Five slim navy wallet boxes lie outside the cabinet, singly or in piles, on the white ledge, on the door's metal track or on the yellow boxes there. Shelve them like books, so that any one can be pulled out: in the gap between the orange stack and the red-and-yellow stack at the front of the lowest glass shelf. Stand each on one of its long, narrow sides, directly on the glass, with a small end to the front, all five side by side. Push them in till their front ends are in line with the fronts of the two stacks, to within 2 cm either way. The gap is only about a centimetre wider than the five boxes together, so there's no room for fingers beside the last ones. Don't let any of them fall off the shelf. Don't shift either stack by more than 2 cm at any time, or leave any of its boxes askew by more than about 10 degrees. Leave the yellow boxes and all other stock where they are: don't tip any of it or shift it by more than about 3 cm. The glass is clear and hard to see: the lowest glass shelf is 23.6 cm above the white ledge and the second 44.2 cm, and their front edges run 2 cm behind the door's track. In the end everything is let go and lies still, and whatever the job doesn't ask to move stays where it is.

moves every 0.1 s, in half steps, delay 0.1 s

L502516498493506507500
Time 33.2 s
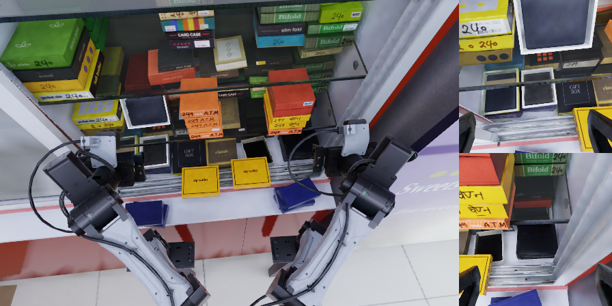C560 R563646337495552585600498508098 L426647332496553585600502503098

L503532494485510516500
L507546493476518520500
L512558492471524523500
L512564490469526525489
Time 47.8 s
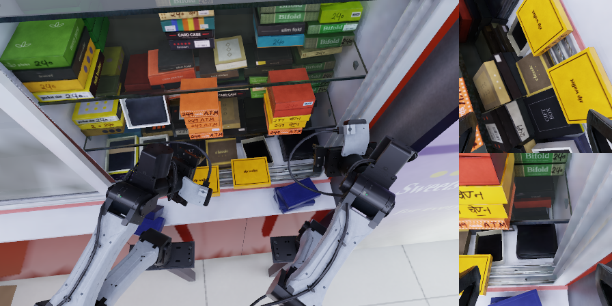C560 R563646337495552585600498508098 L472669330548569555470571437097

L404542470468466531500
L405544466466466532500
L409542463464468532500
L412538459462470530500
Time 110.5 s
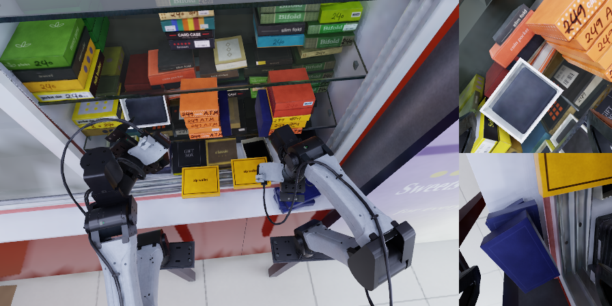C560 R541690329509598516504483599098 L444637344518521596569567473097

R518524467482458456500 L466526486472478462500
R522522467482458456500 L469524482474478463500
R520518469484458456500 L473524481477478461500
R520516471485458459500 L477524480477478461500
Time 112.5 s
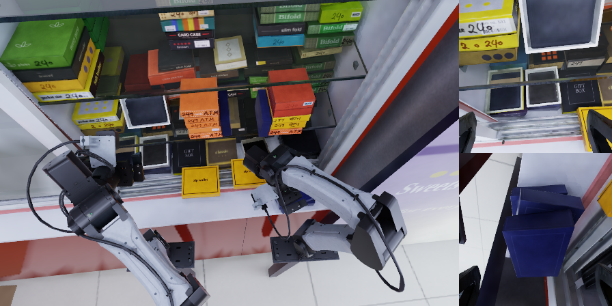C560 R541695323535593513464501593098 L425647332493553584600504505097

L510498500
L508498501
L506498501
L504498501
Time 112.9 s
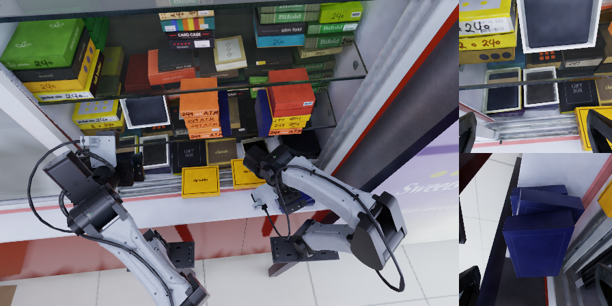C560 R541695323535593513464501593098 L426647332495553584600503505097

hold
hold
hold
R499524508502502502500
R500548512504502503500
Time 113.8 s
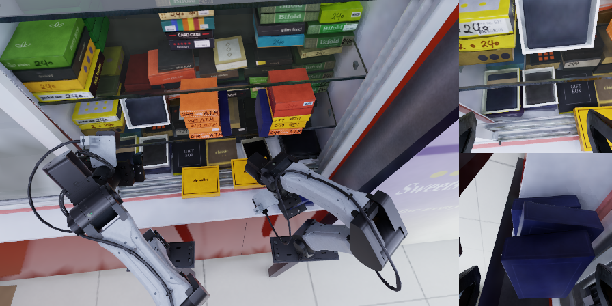C560 R543704322536593512465501593098 L426647332495553585600502504097

R494518513502502502492
R496508511500502500492
R499506508500500500484
R499504506500500500484
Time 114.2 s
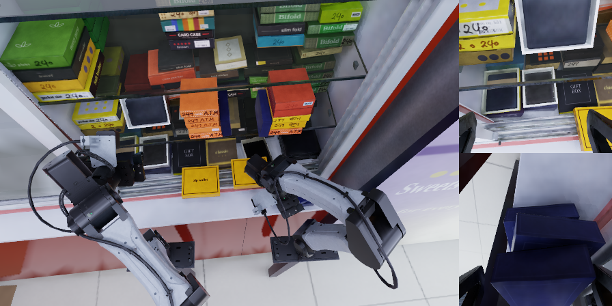C560 R542707323535593513465500594088 L426647332495553585600502504097

R499502506500500500484
R502502502498500498484
R504502501498500498484
R504502501498500498484
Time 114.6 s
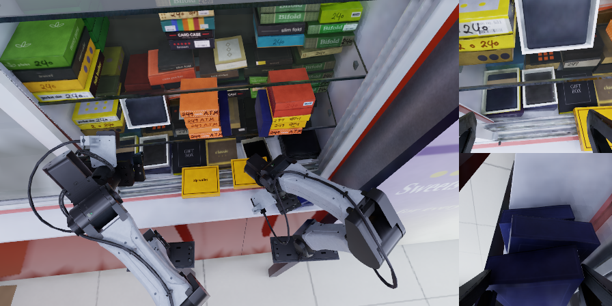C560 R542708324534593514465499594069 L426647332495553585600502504097

R504482499496500497484
R504462499496500497492
R496448499500500510492
R486438501506498523492
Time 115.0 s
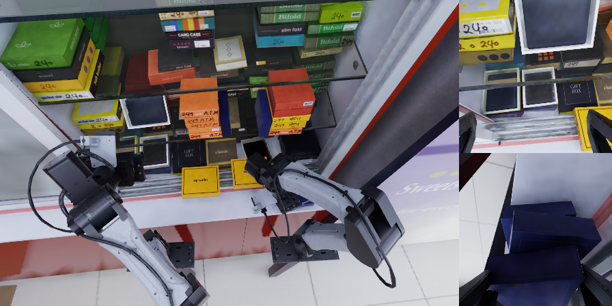C560 R542707324535593513465500594068 L426647332495553585600502504097

R480436500512498537490
R476436500514496545490
R470438499516494548490
R464438499517492550490
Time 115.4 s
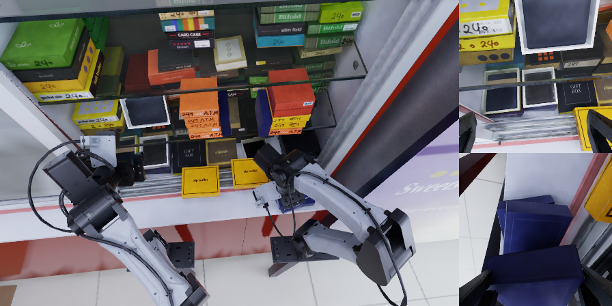C560 R541697325519596519467488594068 L426647332495553585600502504097

R453438502519488552490
R448436505522486555490
R442436506524484555490
R438432507528482556490
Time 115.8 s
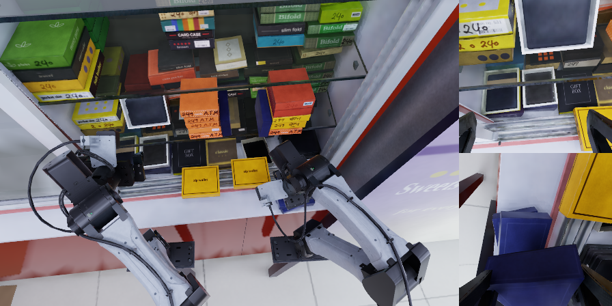C560 R538690324497596527469474591068 L426647332495553585600502504097

R431428512532480559490
R428424515536478559490
R426420517538476558490
R424420515539472556490
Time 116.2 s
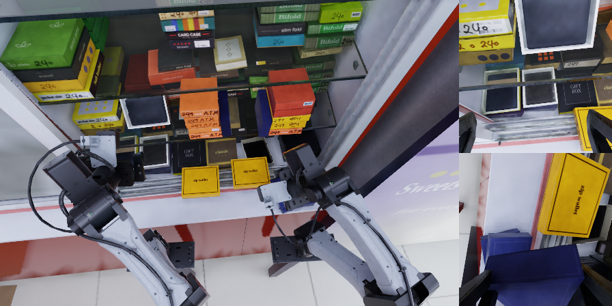C560 R532683323473589537471456585068 L426647332495553585600502504097

R424422513539470554490
R424422513539470554490
R425416511543468553490
R425410511545466553490
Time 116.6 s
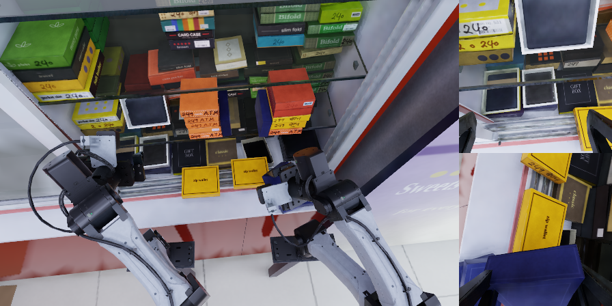C560 R525676323452576544473439575068 L426647332495553585600502504097

R427404509549464552490
R429400509552464550490
R432396506554464549490
R434392504556464547490
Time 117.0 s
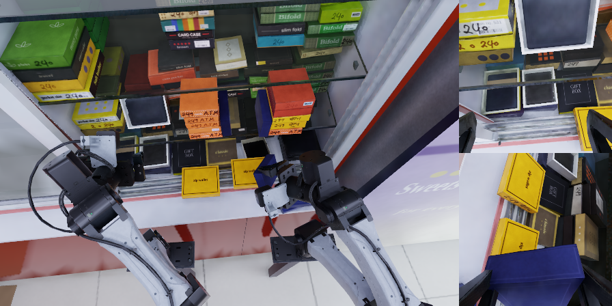C560 R518671324435561547476426563068 L426647332495553585600502504097

R440388503559464545490
R445386500561464544490
R450386497563464542490
R454386494566466541490
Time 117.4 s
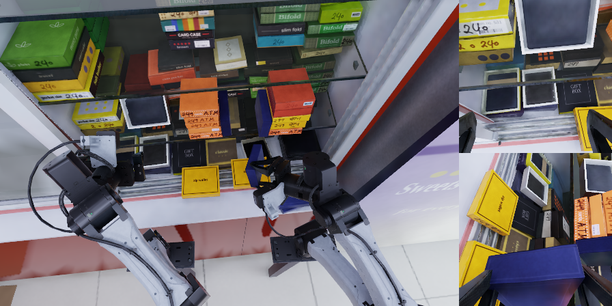C560 R511663325420539545483412544068 L426647332495553585600502504097

R459390488566468537490
R464390485567468535490
R471402482563470532490
R475414481558472529490
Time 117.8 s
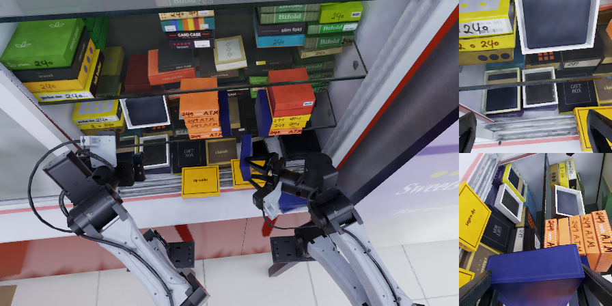C560 R506656325411520541490403524068 L426647332495553585600502504097

R481426480547478523490
R487432481537484519490
R493438482530488516490
R495448485526492513490
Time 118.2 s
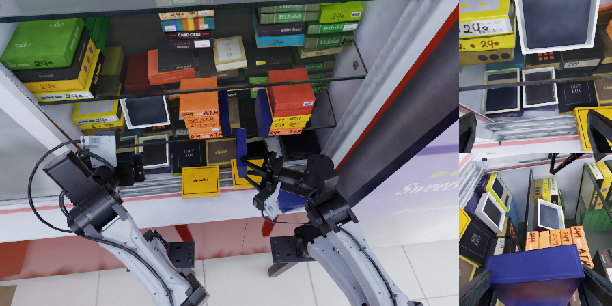C560 R504652325407509536495401511068 L426647332495553585600502504097

R496456487520492512490
R496458487521494510490
R498460489519494510490
R499468492515496509490
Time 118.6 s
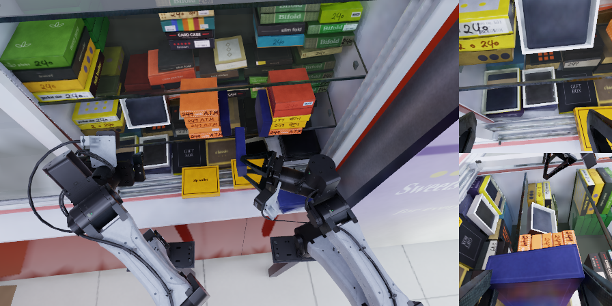C560 R503650324406505534497400506068 L426647332495553585600502504097

R501476494509498506490
R501484496506500503490
R500494500
hold
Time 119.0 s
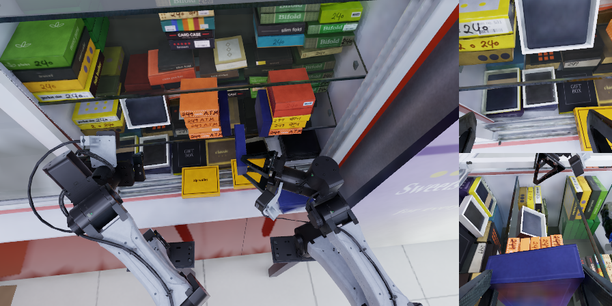C560 R503647323406500533500400500068 L426647332495553585600502504097

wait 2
R499490514502500502490
R499484526508498503490
R497482552508498503490
R495484570510498502490
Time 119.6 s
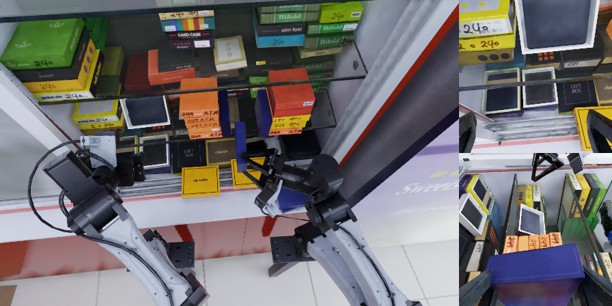C560 R503646326406500534500400500068 L426647332495553585600502504097

R492486578508496501490
R492484578512496502490
R494478556513496504490
R492484555513496504490
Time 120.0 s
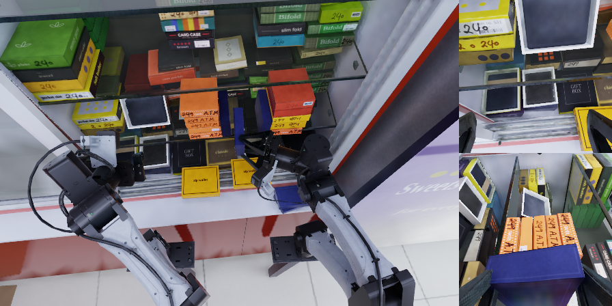C560 R502649340406502535499400503068 L426647332495553585600502504097

R491490559512496502490
R492488545510496502490
R493498539506498501490
R490504531506498501490
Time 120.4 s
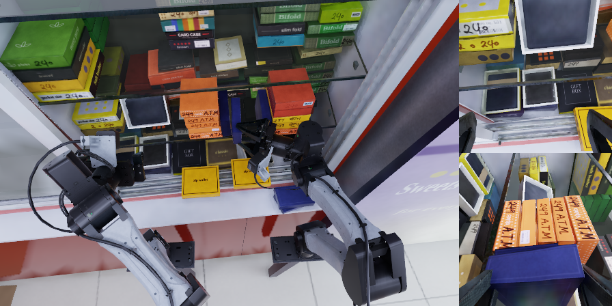C560 R501650349406501535500400503068 L426647332495553585600502504097

R489512526
R488520520500498500490
R491514506
R492516499
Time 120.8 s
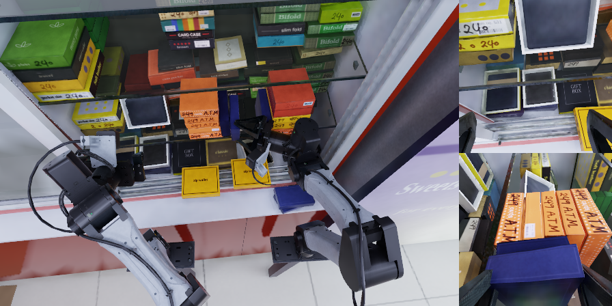C560 R500652354406501534500400502068 L426647332495553585600502504097

R492516497
R493516495
R492516497496498499531
R492518497496498499531
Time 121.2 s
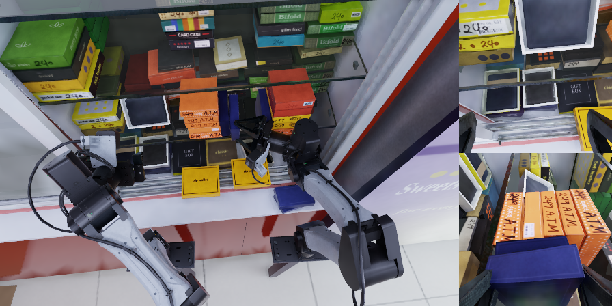C560 R500652354406499534501400500073 L426647332495553585600502504097

R492518497494498497520
R496522499492498497500
R491522474492482497500
R483520448492466497500
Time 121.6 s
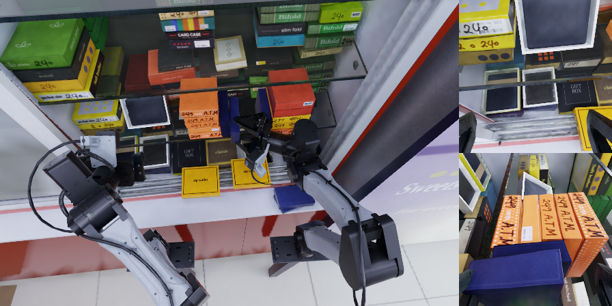C560 R499652353406499533501400499097 L426647332495553585600502504097

R483518426494452497500
R484514412494444497500
R493518438492470497500
R500520467491498496500
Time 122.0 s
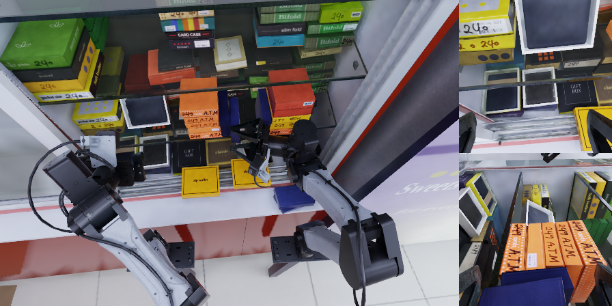C560 R497653346402500518500400500097 L426647332495553585600502504097

R506518487491522496492
R508512499492534497492
R512510510492542497484
R515514519492546497484
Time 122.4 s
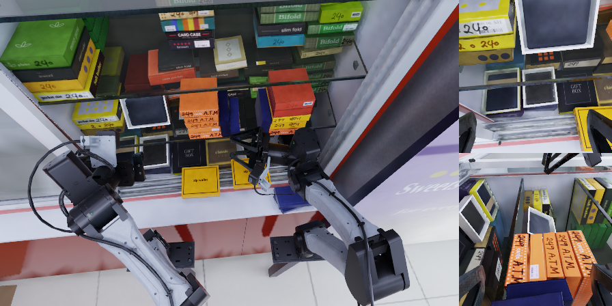C560 R497653340402500520500400500088 L426647332495553585600502504097

R516514523492550497484
R518510526494550499484
R512502537498536500484
R507496550500524500484
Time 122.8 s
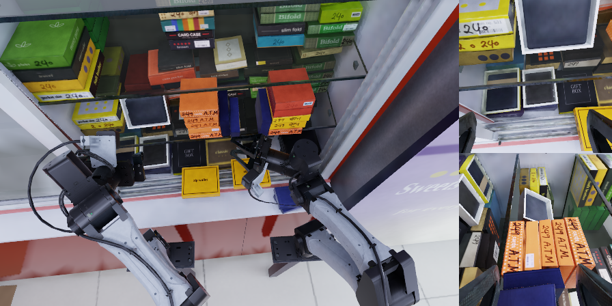C560 R497652340407498538502400498063 L426647332495553585600502504097

R506502554498514498484
R505496548500510498490
R508484536504506501500
R505472525509504504500
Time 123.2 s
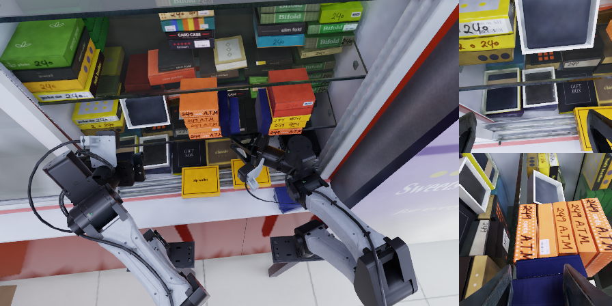C560 R497656347410503544499400504045 L426647332495553585600502504097

R505474519508502501500
R503480519
R505484519504502501500
R504488521
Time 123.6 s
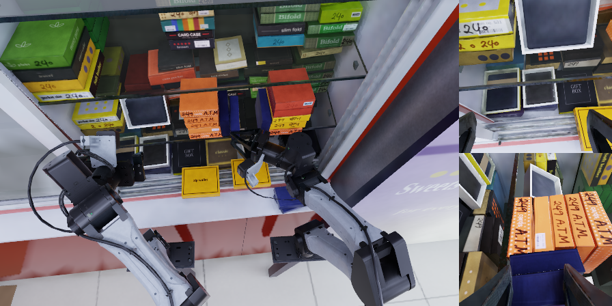C560 R497655349411502545500400503045 L426647332495553585600502504097

R505488517
R504486513
R504484509
R504484509
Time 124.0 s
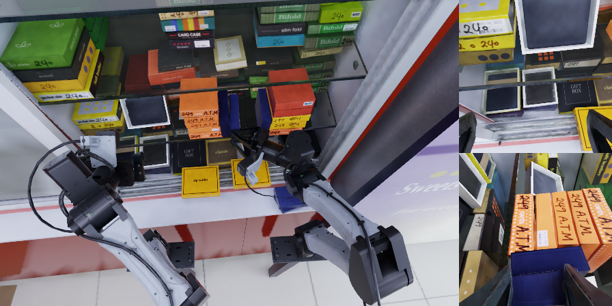C560 R497656351410502545500400503045 L426647332495553585600502504097

R505484507
R505484507
R503486507
R501490504
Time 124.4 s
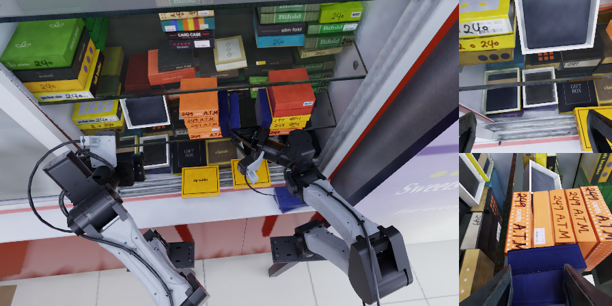C560 R498655351411501545500400502044 L426647332495553585600502504097

R502496502
hold
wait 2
R501516486492502497500
R503532472485504493500
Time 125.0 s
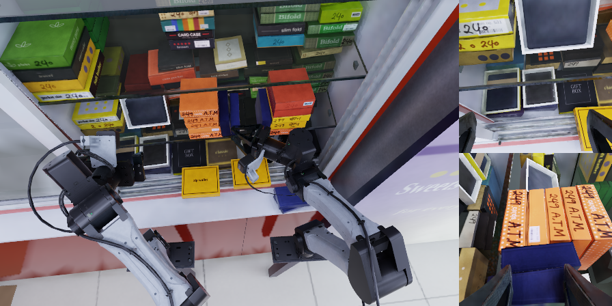C560 R498654352411501545500400501044 L426647332495553585600502504097

R499540461472504489500
R496552457460504485500
R495570462449506478500
R498576469444508473500
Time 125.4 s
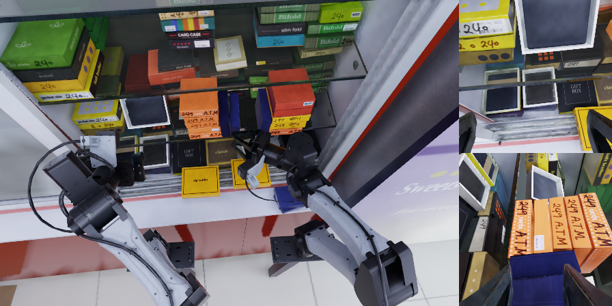C560 R498655346411507545496400509044 L426647332495553585600502504097

R503578472445512469495
R509582473445514468495
R515590472448516464500
R521592473448518462500
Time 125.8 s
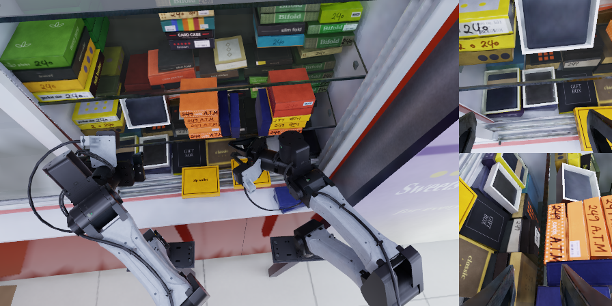C560 R497663343416529545484406531040 L426647332495553585600502504097

R527594476450520460500
R531594477453520459500
R535596476455522457500
R537592474455522455500
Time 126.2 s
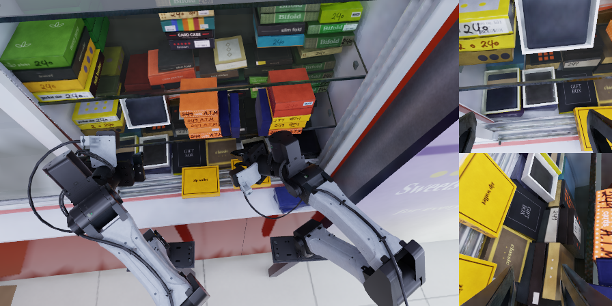C560 R499673341426552543471418550040 L426647332495553585600502504097

R542590469457524456500
R547586468460524454500
R552582461462526454500
R557578458464526453500
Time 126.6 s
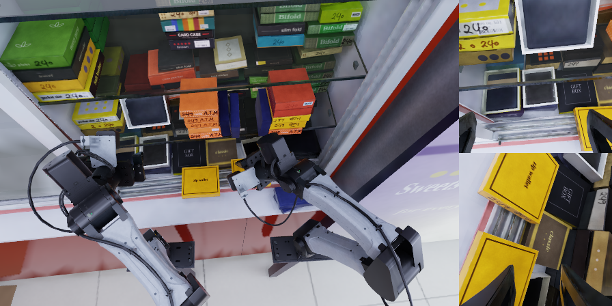C560 R503685338443573538462436566040 L426647332495553585600502504097

R559570454466526453500
R564566451466526451500
R566560449468528451500
R569558448469528449500
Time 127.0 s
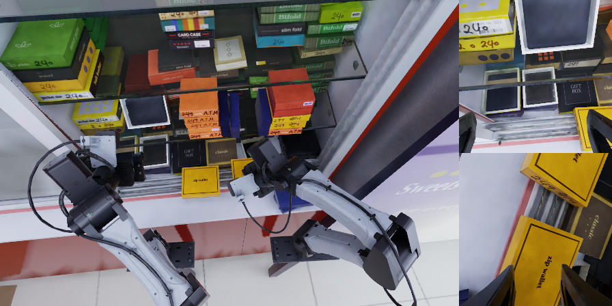C560 R509694333464588531457455579040 L426647332495553585600502504097

R571552448471528448500
R573546448473528448500
R572538452477528449500
R569532456480526452500
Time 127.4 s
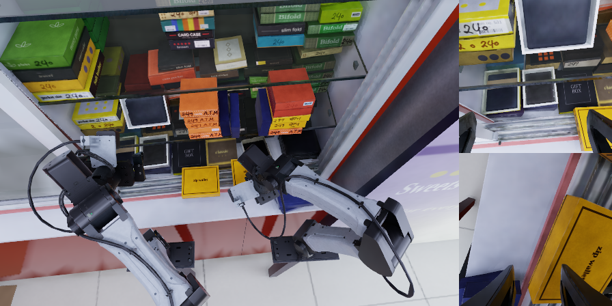C560 R516701328488597522459475588040 L426647332495553585600502504097

R559522464483522458500
R554518469487520461500
R552514473488518465500
R547512474490516466500
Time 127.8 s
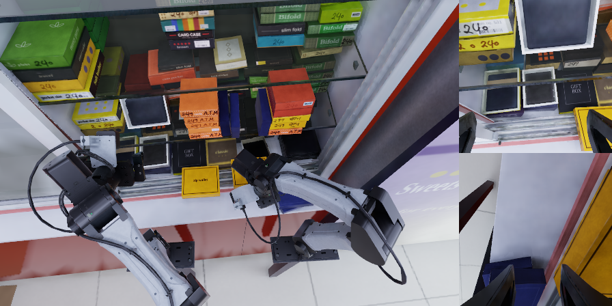C560 R521704325506599516465487593040 L426647332495553585600502504097

R545510476490514468500
R540510479492514466500
R540510483492514464500
R542512483493514462500
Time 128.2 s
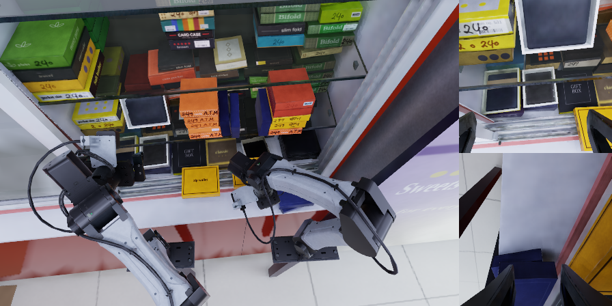C560 R524706324518597513470493595040 L426647332495553585600502504097

R537506485493510470500
R534500482494506479500
R530496481495504483500
R528496481495502485500
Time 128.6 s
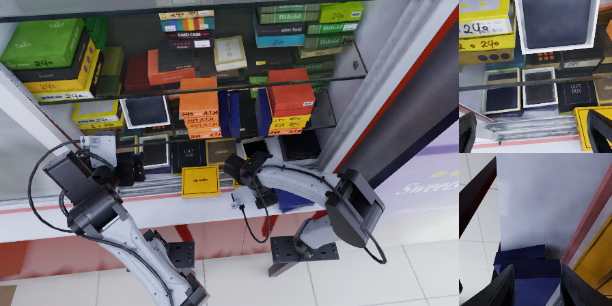C560 R526708325527596511474496596040 L426647332495553585600502504097

R526496480494500487500
R526498480492500486500
R524498482494500487500
R519498487494500491500
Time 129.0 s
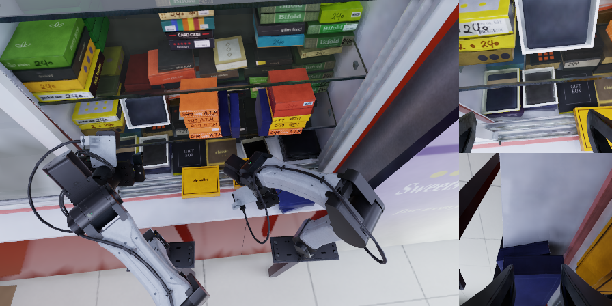C560 R527707324530595510474498597040 L426647332495553585600502504097

R512500490495500493500
R507502495
R502502498
hold
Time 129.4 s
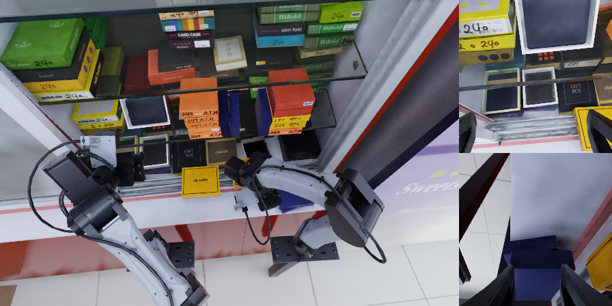C560 R529707322533594508474501597040 L426647332495553585600502504097

hold
hold
R497526506504500503494
R492550511505500505494
R496566509503500505500
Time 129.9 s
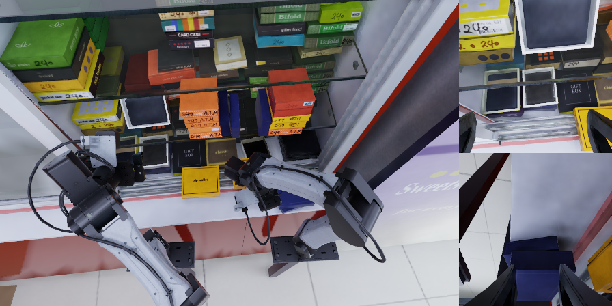C560 R529707322533594508474501597038 L426647332495553585600502504097

R498568510
R500552510505498505500
R504542509503498505500
R512528510503496505500
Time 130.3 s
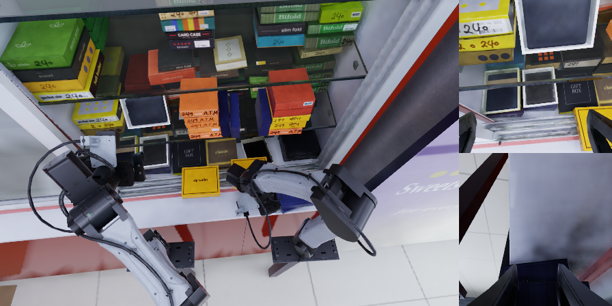C560 R531718322535593507475502597035 L426647332495553585600502504097

R523520508
R535512508502494502500
R539504509502492502500
R543500510503492505500
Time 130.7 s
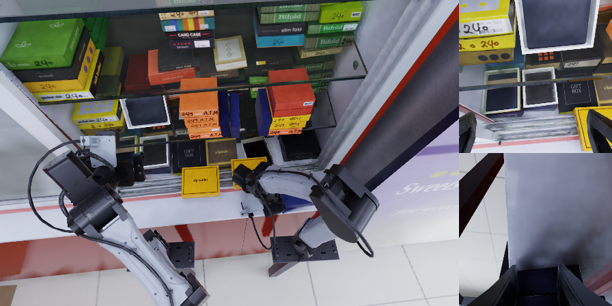C560 R536721322535594506476503597035 L426647332495553585600502504097

R547500509502492502500
R546500506502492500500
R539498507502492500500
R529498507502492500500
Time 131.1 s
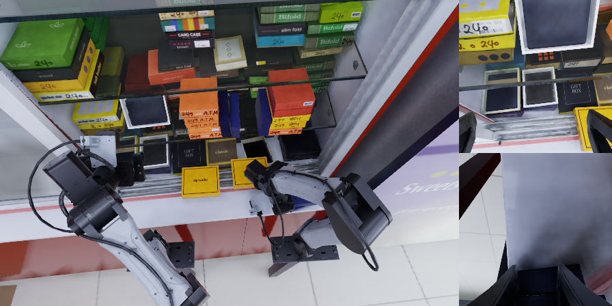C560 R542721322533594506477502597035 L426647332495553585600502504097

R523498508504494501500
R512486502500494498500
R507476495499496496500
R503448496497496495525
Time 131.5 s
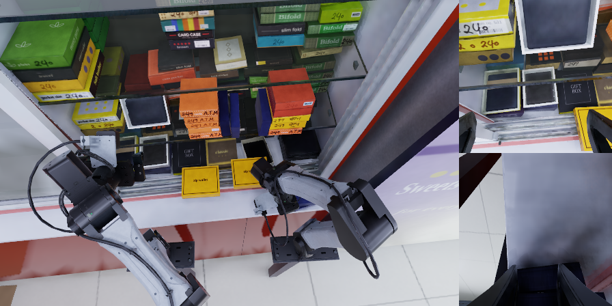C560 R545720323533594506476502597035 L426647332495553585600502504097

R502422502498496498525
R510410512502494498540
R524410513505494497539
R534438504501494494526
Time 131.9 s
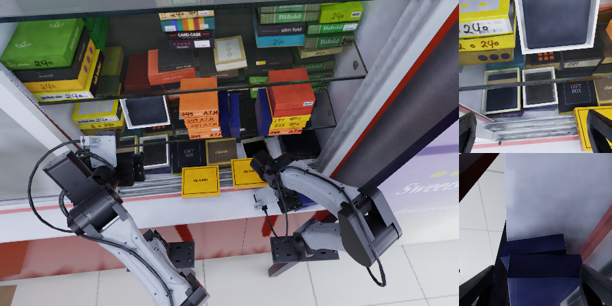C560 R544711325533594508475501597072 L426647332495553585600502504097

R533462500497494493507
R527480499497494495500
R522484504
R517484509504496499500
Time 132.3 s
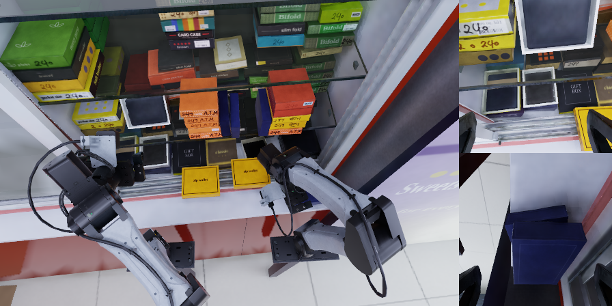C560 R550704325536593507476502597097 L426647332495553585600502504097

R514484511506496499500
R508486510504496501500
R504488509
R501490508
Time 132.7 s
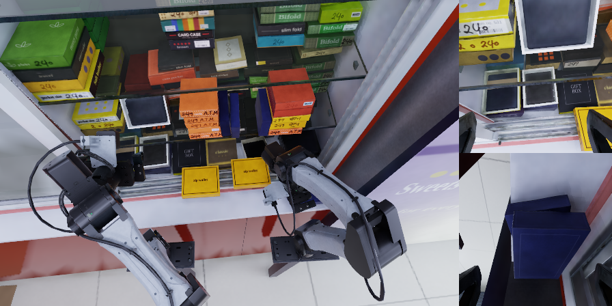C560 R552703325537593507476502597097 L426647332495553585600502504097

R499490508504496501500
R499492508
R499492508
R499494506
